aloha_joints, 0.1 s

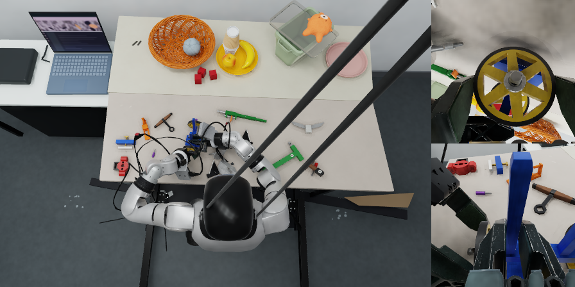R joints -52 -11 34 13 25 26 40, 293 130 81, 10 93 -35, 99 -13 -6, 10. L joints -16 63 -6 -30 62 -48 -47, 259 132 44, 56 -34 -76, 10 94 -34, 68. Camera -37 39 1046, 31 0 -95, 1 -100 1
[-0.283, 1.099, -0.102, -0.528, 1.079, -0.845, -0.829, 0.83, -0.911, -0.199, 0.600, 0.231, 0.439, 0.461, 0.703, 0.12]

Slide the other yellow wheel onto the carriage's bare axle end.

[-0.307, 1.087, -0.119, -0.512, 1.089, -0.845, -0.831, 0.34, -0.911, -0.199, 0.601, 0.231, 0.439, 0.461, 0.703, 0.00]
